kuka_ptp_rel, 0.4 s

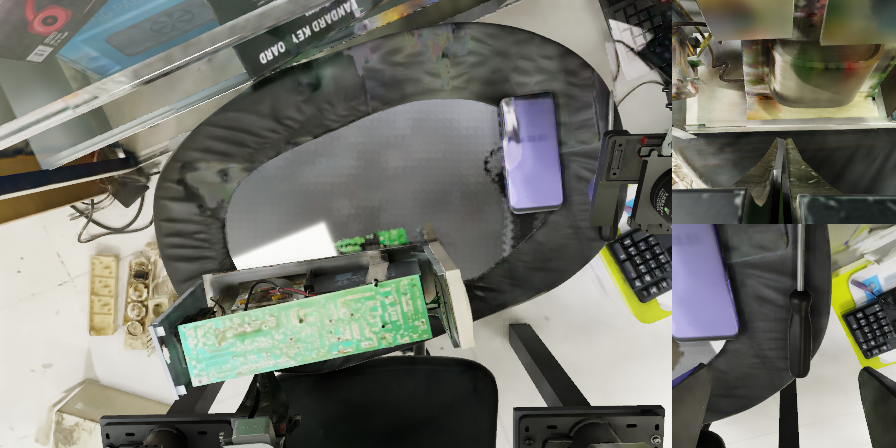R joints 1 104 90 -58 1 2, 379 -306 121, 32 -2 -95, -2 -100 1, 86. L joints -90 85 31 -48 -72 -102, 151 145 50, 95 7 -31, 7 -100 0, 0. Camera 467 -13 784, -18 7 -98, -5 -100 -6

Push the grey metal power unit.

R: PTP_REL {A1 -0.06, A2 0.35, A3 -0.10, A4 0.18, A5 0.33, A6 -0.01}
R: GRIP(87.0)
